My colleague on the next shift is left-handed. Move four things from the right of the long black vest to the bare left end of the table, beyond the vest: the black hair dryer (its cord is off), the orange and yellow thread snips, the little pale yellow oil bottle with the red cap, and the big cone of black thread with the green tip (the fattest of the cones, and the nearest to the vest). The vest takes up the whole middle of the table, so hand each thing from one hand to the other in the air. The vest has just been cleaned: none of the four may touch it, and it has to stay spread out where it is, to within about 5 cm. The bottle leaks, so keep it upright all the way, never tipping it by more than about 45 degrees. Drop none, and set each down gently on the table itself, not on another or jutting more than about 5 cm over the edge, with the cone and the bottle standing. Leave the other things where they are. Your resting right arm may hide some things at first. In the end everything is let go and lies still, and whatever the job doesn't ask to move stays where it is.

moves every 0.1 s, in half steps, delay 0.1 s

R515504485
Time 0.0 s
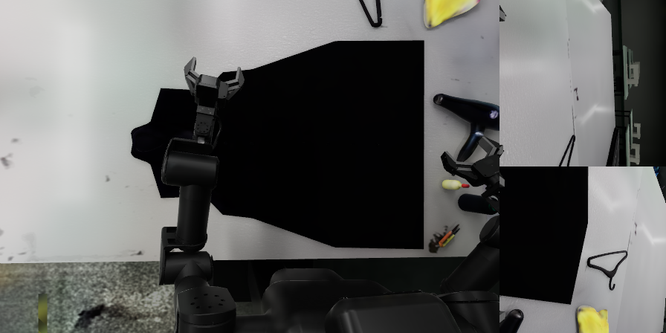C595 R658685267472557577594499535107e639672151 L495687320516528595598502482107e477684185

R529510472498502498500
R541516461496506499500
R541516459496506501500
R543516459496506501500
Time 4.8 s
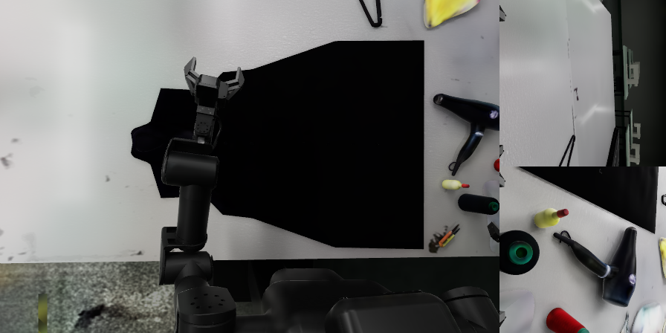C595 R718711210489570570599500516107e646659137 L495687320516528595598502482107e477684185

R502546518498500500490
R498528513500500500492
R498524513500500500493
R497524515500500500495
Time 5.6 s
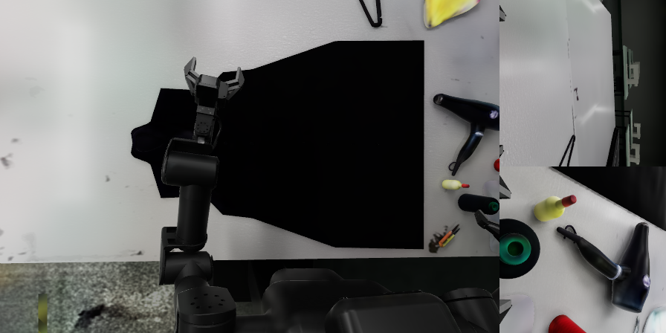C595 R719722215489571570599500515092e648661143 L495687320516528595598502482107e477684185

R498510509
R498510509
R498508509
R498508509
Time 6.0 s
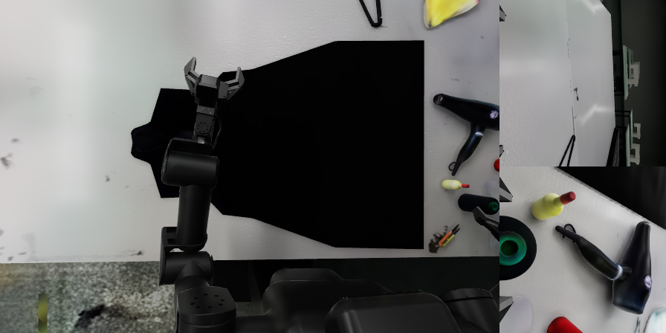C595 R718723217490571570599500515088e648662144 L495687320516528595598502482107e477684185

R497508507
R498504502
R498502500
hold
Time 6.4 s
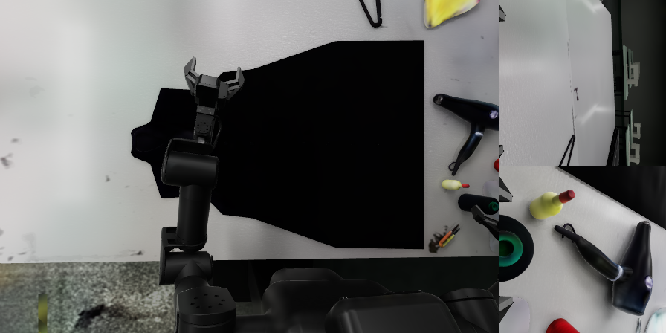C595 R718724218489571570599500515088e648662145 L495687320516528595598502482107e477684185

hold
R498502500500500500460
R498502500500500502460
R498502500500500502460
R500500500500500500460
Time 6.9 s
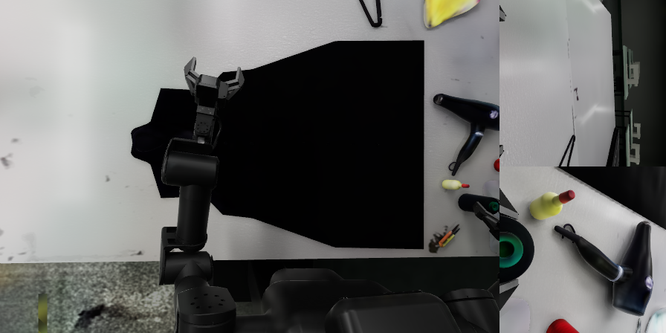C595 R718724218489571570599500515059e648662145 L495687320516528595598502482107e477684185

R500500500500500500460
R500500500500500500460
R500500500500500500460
R500474500 L507502495500504500500
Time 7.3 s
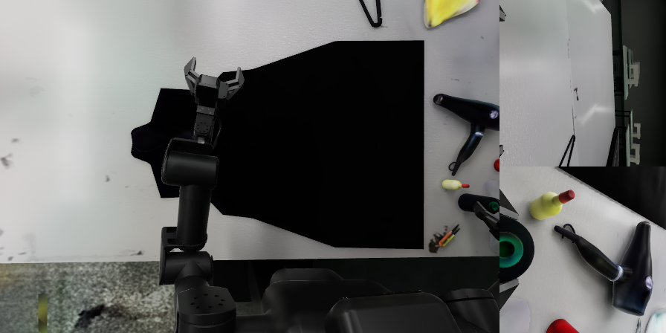C595 R718724218489571570599500515058e648662145 L495687320516528595598502482107e477684185

R500446500 L512506487500508500500
R502426500 L513506485500508500500
R502424498 L512506487500508500500e462492491
R502422498 L512504489500508500500e458490494
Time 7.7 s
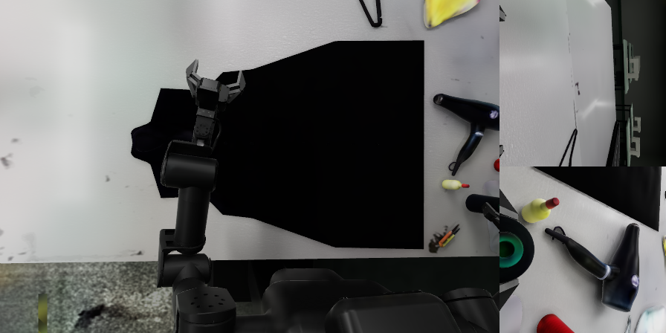C595 R718714219489571570599500515058e648661142 L497688318521528594598502478107e475684183

R502450498 L503504493
R502450498 L509506492500504500500
R498436498 L510504490500506500500
R500420502 L512506487500506500500e476492493
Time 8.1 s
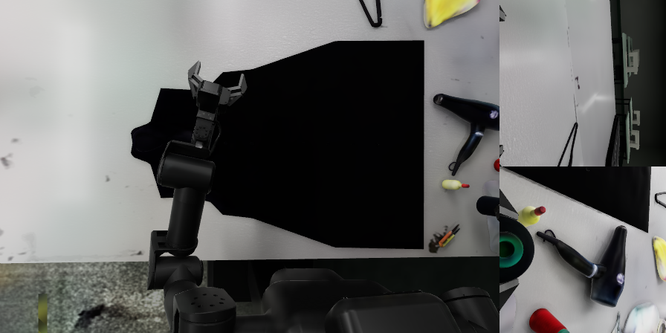C595 R718701218489571570599501515058e648658138 L499689316525528593596502474107e470682182

R482436510500494498490 L514506487500508500500e472492493
R464450515500490498490 L515508483500512500500
R451470518500490500490 L517510482500512498500
R446482517500490500490 L515510483500510500500
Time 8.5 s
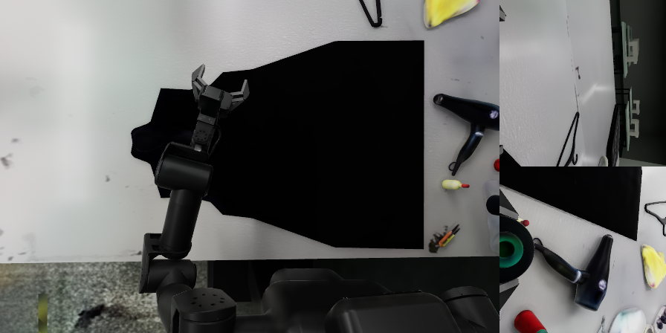C595 R713692221486571569598500519058e649656136 L502689314530528591595502468107e466681181

R442496518500490500490 L517510482498510500500
R443500520500490500490 L516510480498510500500
R443504520500490500490 L517506482500510500500
R443504520500490500490 L519508482500512500500
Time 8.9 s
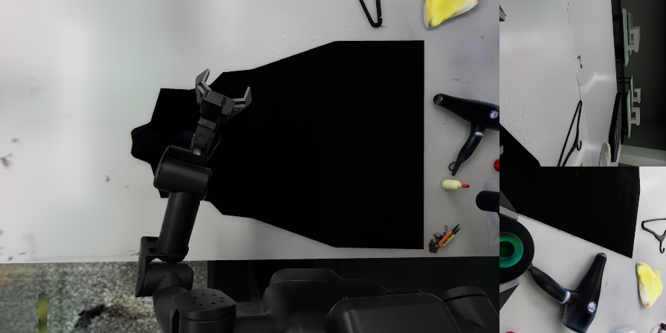C595 R702690225482571568596500526058e645657134 L505691311536528589592502462107e464680179

R443506520500490500490 L519508482500512500500
R443504520500490500490 L517508482500510500500
R443504520500490500490 L516510480500510498500
R443504520500490500490 L516510480500512498500
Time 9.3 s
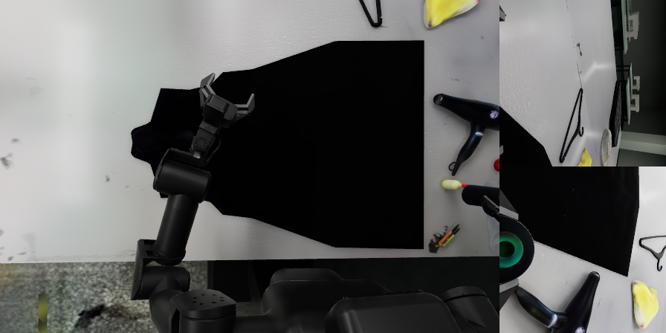C595 R690691229477571567594500533058e643658133 L508692307543528586589502455107e462679177

R443504520500490500490 L515512481500512500500
R443504520500490500490 L515510483500510500500
R443506520500490500490 L515510483498510500500
R442506518500488502490 L517510482498510500500
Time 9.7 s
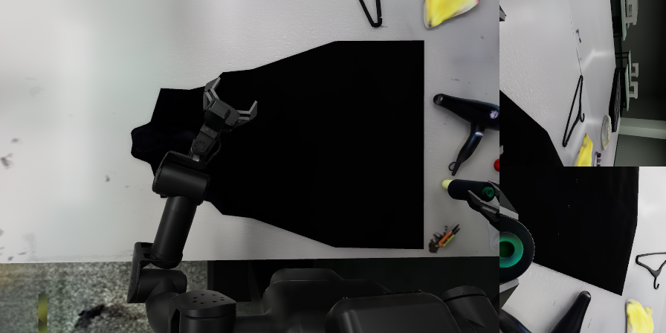C595 R677692234472571565591499541058e641659132 L512694303551527582585501447107e460679176

R442504518498488502490 L517510482500510500500
R443504520498490500490 L516510480500512500500
R443504522500490498490 L515512481498512500500
R443502522500490500490 L515510483500510500500
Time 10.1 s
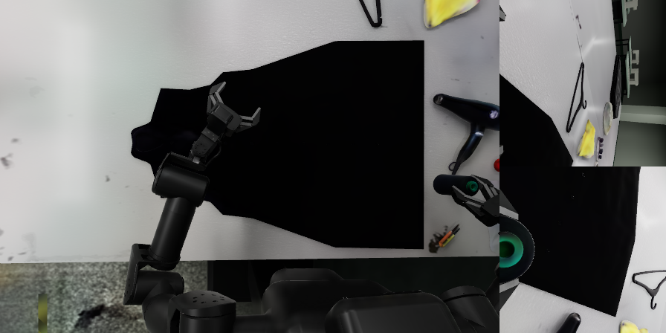C595 R668693237467571562589500547058e640659132 L515695300556527578581501441107e459678175

R443502520500490500490 L517510482500510500500
R443502522500488500490 L517512482498510500500
R443502522500488500490 L515510483500510500500
R444502523502490500490 L515508483500510500500
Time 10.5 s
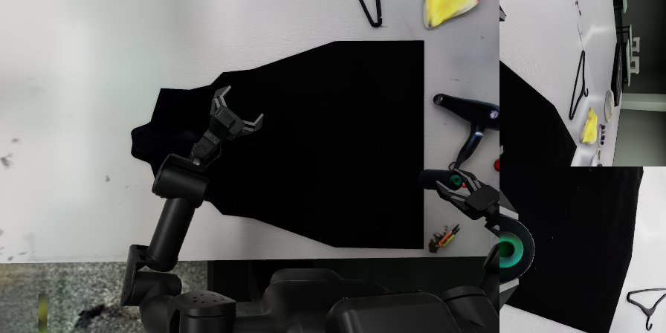C595 R656694241463571559585501553058e640660133 L518696297562527574576501435107e457677175

R441502522502490500490 L515512481498510500500
R441502522500488500490 L515510481500512500500
R444500523500488500490 L515510481500512500500
R444500523500490500490 L515510483500510500500
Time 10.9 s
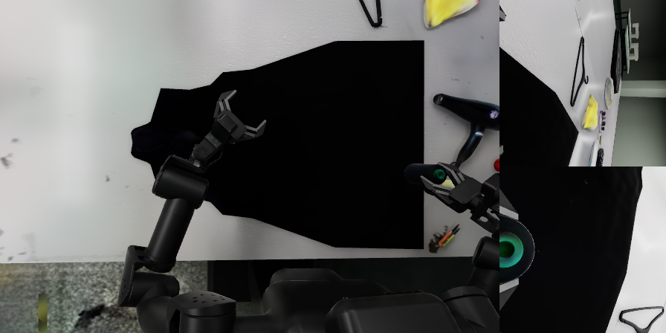C595 R645695245458571557581500559058e641661135 L521697293568527569571501430107e456676174

R441500522500490500490 L517510482500510500500
R441500522502488500490 L517512482498510500500
R444502523502488500490 L515510483498510500500
R444502523500488500490 L515508483500512500500
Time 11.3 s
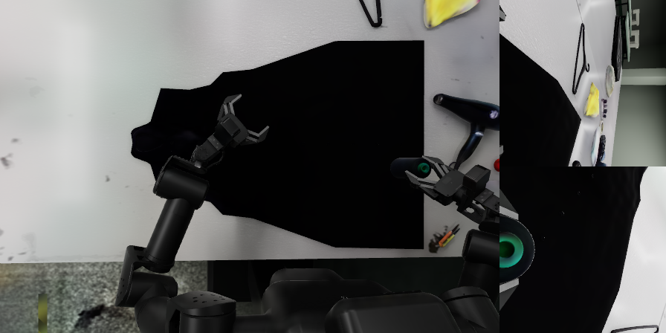C595 R633696250454571554577500564058e643662138 L524699290572527563566500425107e455676174

R442500524500488500490 L515508483500512500500
R442500524502490500490 L515510483500510500500
R441500522502490500490 L515508483500510500500
R441500522500488500490 L515508483500510500500
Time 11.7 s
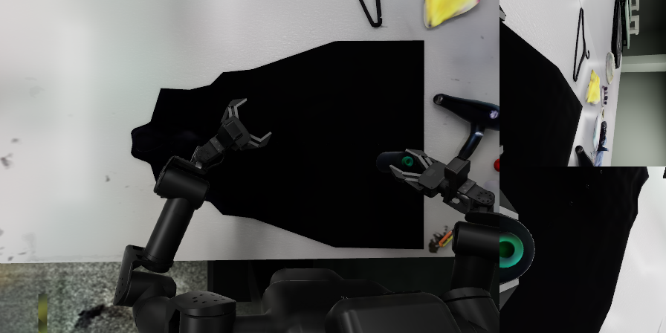C595 R622697254451571550572500570058e645664144 L527700286577527558560500420107e455675175

R443500522500488500490 L515508485500510500500
R444500523502488500490 L517508484500512500500
R442500524502490500490 L515508485500512500500
R444500523500490500490 L515508485500510500500
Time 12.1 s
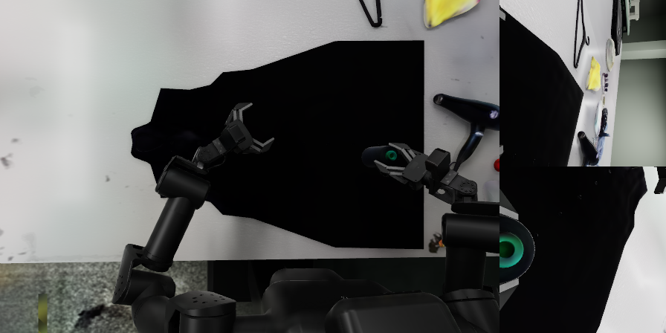C595 R611698258447571547566500575058e647666151 L531702283582527551553500415107e454675175

R441500522500488500490 L515508483500510500500
R444500523502488500490 L515508483500510500500
R444502523502490500490 L515508485500510500500
R445502523500490500490 L517508484500510500500
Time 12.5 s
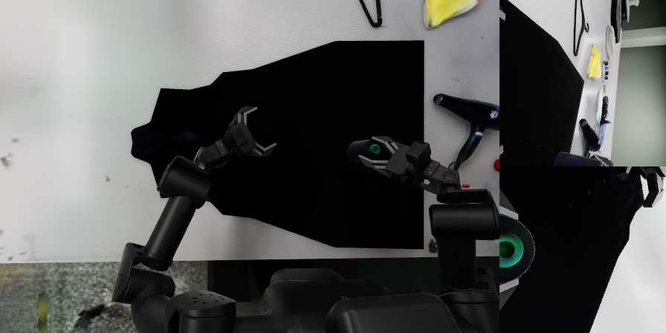C595 R599698262444571543561500580058e648669160 L534703279585526545547500412107e454675176

R444502523500488500490 L518508486500510500500
R446500525502490500490 L518508486500510500500
R445500523502490500490 L518508488502510500500
R444502523500490500490 L518508488500510500500
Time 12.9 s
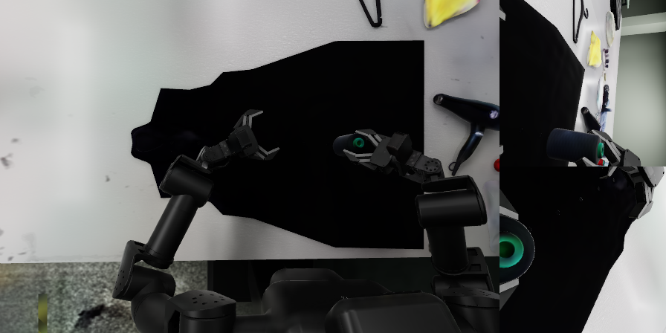C595 R588699267441571538555500584058e647671170 L537705276588526539541500409107e454676177

R442502524500490500490 L521508492500508500500
R442500524500490502490 L522508496
R444500523500490502490 L524508495500504500500
R444500525502490500490 L524508497500506500500
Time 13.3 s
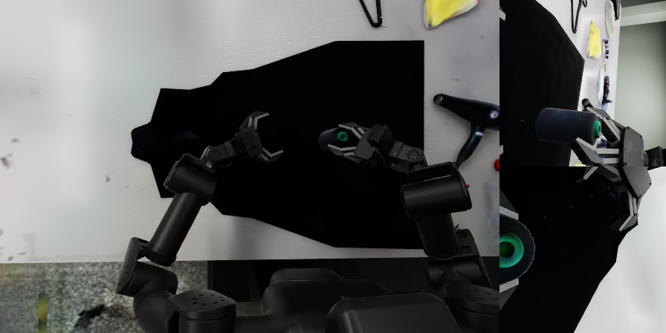C595 R577700271438571534548501587058e644673180 L541706275590526535536500407107e456676179

R442500526502490500490 L522506500
R444500523500490500490 L520506500500504500500
R466500515500494500490 L514504499
R470498514500494502490 L511502502
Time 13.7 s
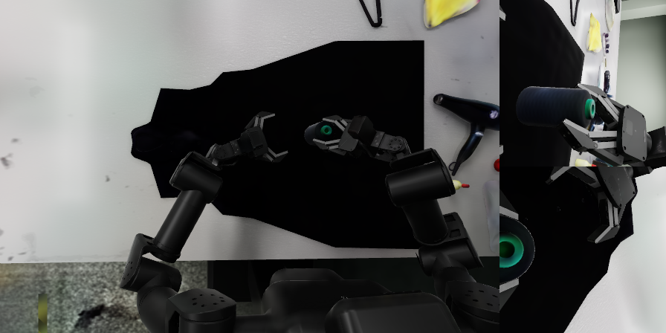C595 R566701275436571530543500591058e640674189 L545707274591526532533500406107e458677181

R468500514500494502490 L511504504
R466498513502494500490 L511504504
R475498509 L509504502
R481498508500496500490 L507502503
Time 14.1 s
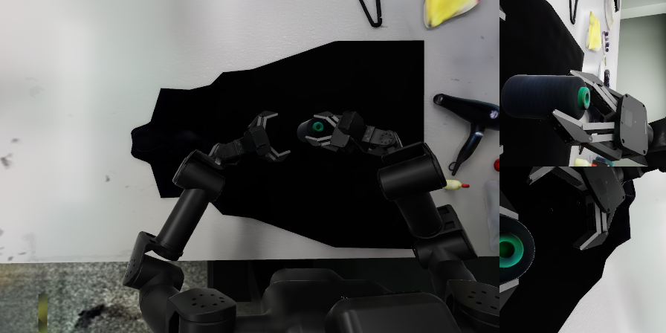C595 R560701277435571527539500592058e637675194 L547708275591526532533500406107e459678182

R484498509 L506502501
R484498509 L506502501
R485498507500498502490 L506504501
R489500506 L505504503
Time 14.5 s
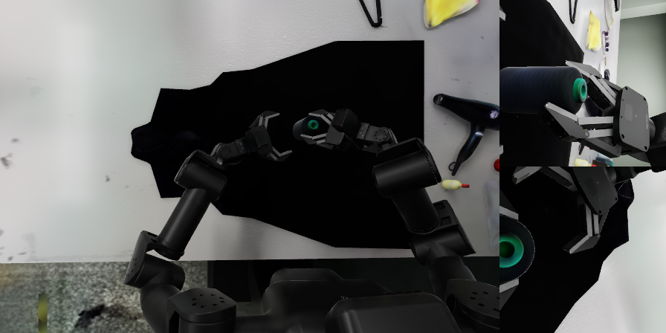C595 R557701278435571526537500593058e636675197 L548708275591526532533500406107e460678182

R489498506500498502490 L505502503
R487496505 L504500501
R489496504502498500490 L504502501
R493496504
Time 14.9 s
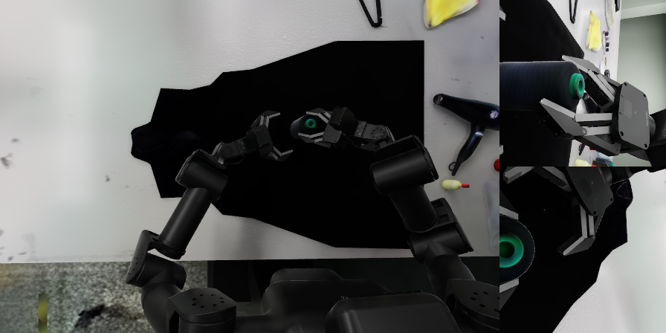C595 R556701279434571525536500593058e635675198 L549708275591526532533500406107e460678182

R496498503
hold
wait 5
L517504505500502498491
L535510509500502498491
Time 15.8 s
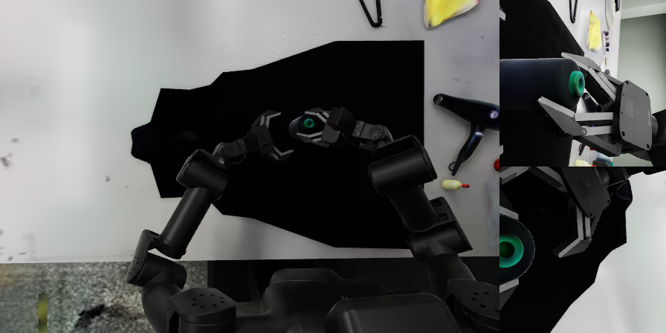C595 R555701279434571526536500593058e634675198 L550709276591526532533500406106e461679183

L540510508500500500486
L532508508502500500491
L526506507500500500495
L520504506
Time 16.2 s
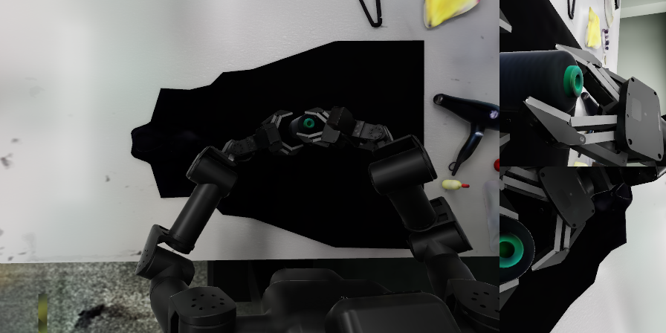C595 R555701279434571526536500593058e634675198 L557711277591526532533500406091e466681186

L515504505
L513506504
L513504504
L515502505
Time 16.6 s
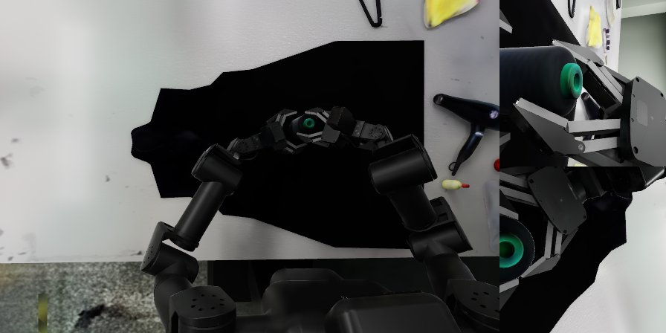C595 R555701279434571526536500593058e634675198 L560712278591526532533500406091e468681187

L513502505
L511502504
L504502501500502498460
L502500500500502498460
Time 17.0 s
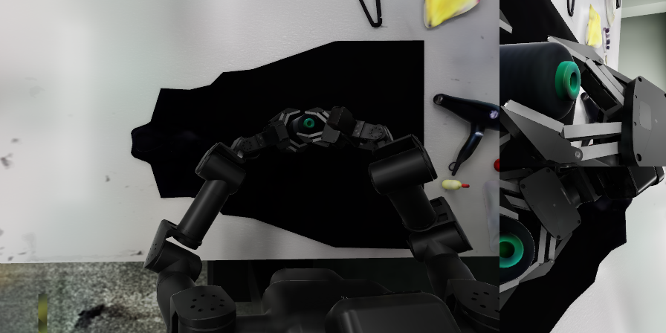C595 R555701279434571526536500593058e634675198 L562712279591526531532500405083e470682188

L500500500500500500460
L502498500500500500460
L502498498500500500460
L502498498502500500460
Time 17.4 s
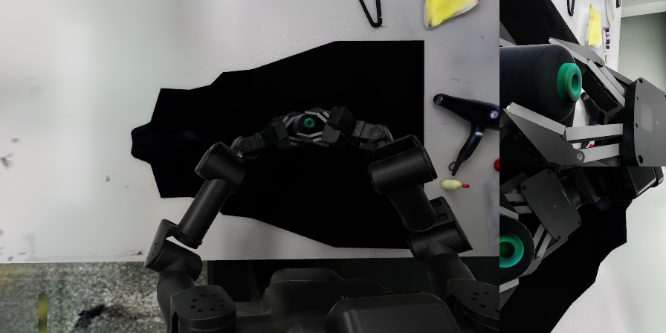C595 R555701279434571526536500593058e634675198 L562713279591526531533500405062e470682189

L502498498502500500460
hold
hold
hold
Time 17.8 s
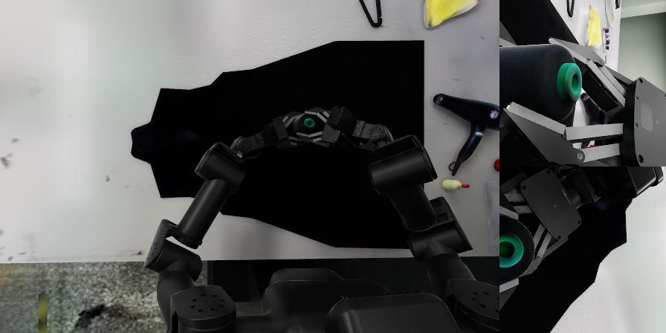C595 R555701279434571526536500593058e634675199 L562713279591526532533500406062e470682188

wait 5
R500500500498498500522
R500500500498498500522
R500500500500500500520
R502504498500500500506 L497498505
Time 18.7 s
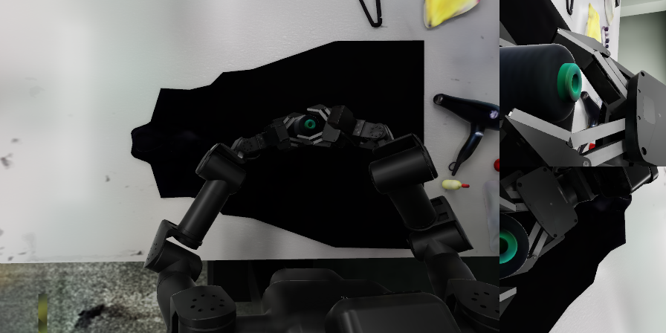C595 R555701280434571525536500593076e634674199 L562713279592525531532500405062e470682188

R502502498 L497498505
L497498505
L498500502
R515488495500500500505 L479500508
R530474488500502500505 L458500514500498500490
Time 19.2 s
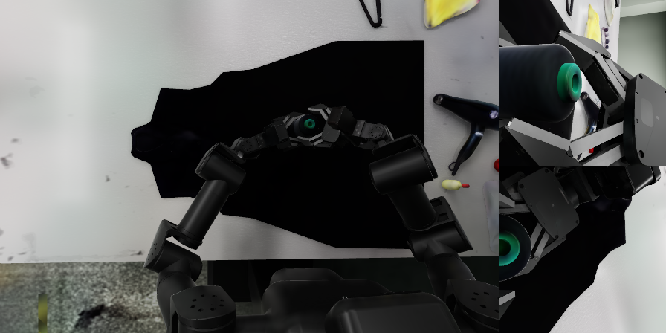C595 R555700279434570525535500594080e635674198 L562712279592525531532500405062e470681188

R540472486500504500506 L441502520500492500490
R542476484500504500500 L438504516498488500490
R546484483500508500500 L439508510498484500490
R546490483500510500500 L441506510500482500490
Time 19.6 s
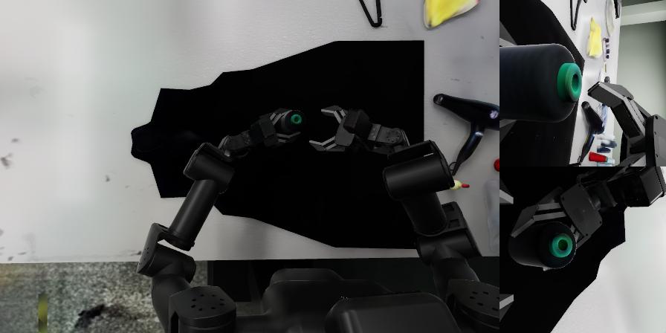C595 R563695276434570527538500593085e639673195 L551712282590525537538500407062e466680186

R547498480500512500500 L440506506500482500490
R547500480500512498500 L438504506500480500490
R549504480498512498505 L438504506500480500490
R549504482500514500505 L440504504498480500490
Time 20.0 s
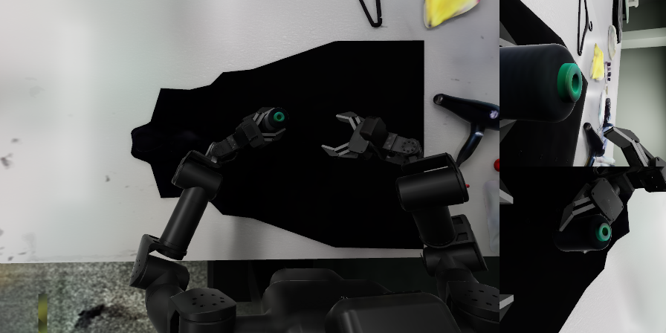C595 R572694273437571532545500589086e643673187 L539713284584525548550500413062e462679180

R549506480500514500500 L440504504498480500490
R547504478500512500500 L438506504500480500490
R549504480500512500500 L438506506500480500490
R549504480500514500500 L438506506500480500490
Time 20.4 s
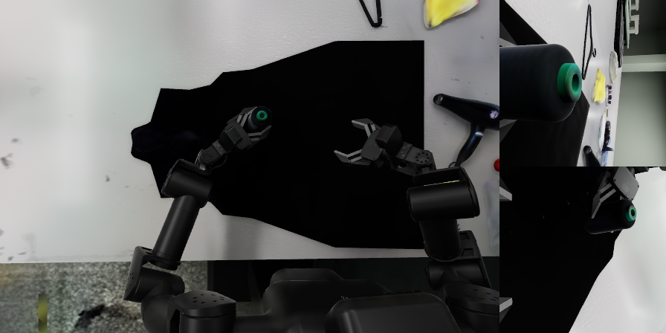C595 R582695269440571538553500585090e645673177 L527714286576525560562500421062e459678174

R549504480500514500500 L440504506500480500490
R547504480500514500500 L440504504498480500490
R547504480500514500500 L438504504500480500490
R545504481500514500500 L438506504500480500490
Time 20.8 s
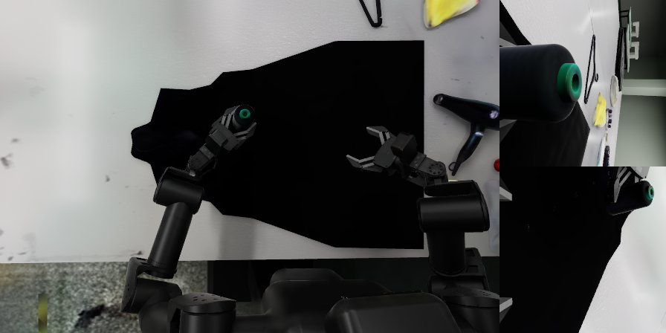C595 R591696266444571543561500579090e645672167 L515714287567525570572500431062e458677169

R547504480500514500500 L438506504498480500490
R547504480500512500500 L438506506498480500490
R547504480498512500505 L440504506500480500490
R547504480498514502505 L440504506500480500490
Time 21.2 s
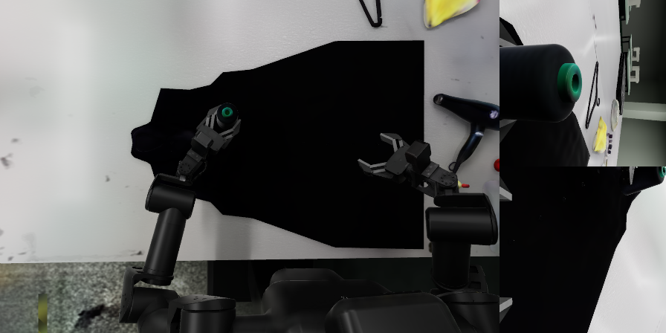C595 R601696262448571548568500574090e644671158 L503715289556526579581500442062e457676165

R547502480500514502505 L438506504500480500490
R547504480500514500500 L436506505500480500490
R547504480500514500500 L438508504498480500490
R547502480500514500500 L438506506500480500490
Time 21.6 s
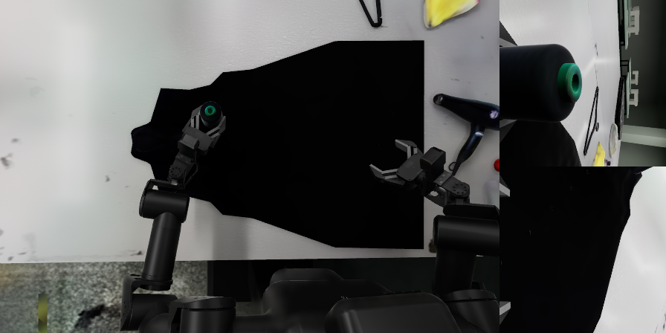C595 R611697259453571553575500567095e642669150 L491715290545525586589500454062e458675162

R547504478500514500500 L438506506500480500490
R547502480500512500500 L438506504498478500490
R547504480500512500500 L438506504498478500490
R549504480500514500500 L440504504500480500490
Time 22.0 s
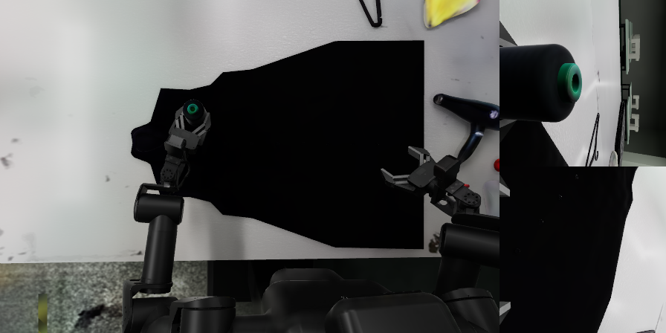C595 R620697255458571557580500560095e639668143 L478716292532526591594500467062e458675160

R549506478498514500500 L438506506500480500490
R549506480498514500500 L436506507500480500490
R549504480500514500500 L438506506500480500490
R549504480500514502500 L436504507500480500490
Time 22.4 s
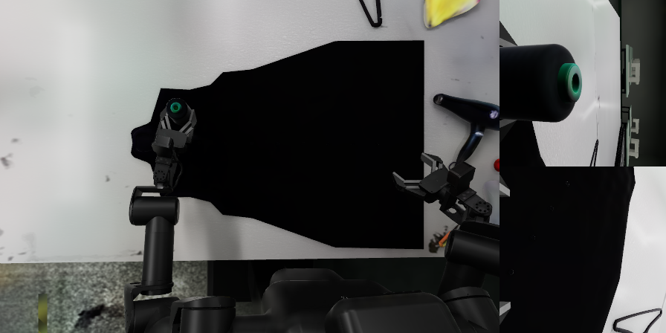C595 R629698251463571560585500552095e635667138 L466717293519526595598500481062e460676159

R549506480500514500505 L438502506500480500490
R551506480500514500505 L436502507500478500490
R549506480498514500505e496486480 L438504506500478500490
R549506480498514500500e500486480 L438506506500480500490
